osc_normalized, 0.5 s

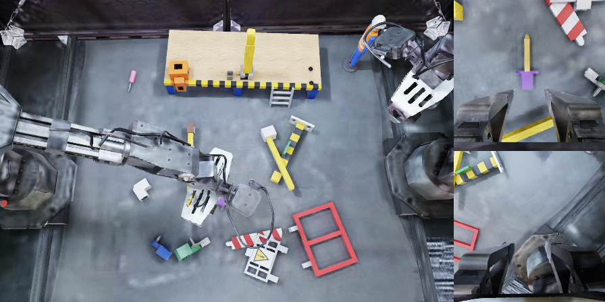R 87 -325 212, 0 0 -100, 63 -78 0, 39. L -46 39 61, -8 -20 -98, -90 43 -1, 36. Camera -177 20 787, 31 -1 -95, -3 -100 0

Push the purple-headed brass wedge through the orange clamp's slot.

[0.000, 0.000, 0.000, 0.000, 0.000, 0.000, -0.26, -0.001, -0.010, -0.046, -0.008, -0.007, -0.020, -0.18]
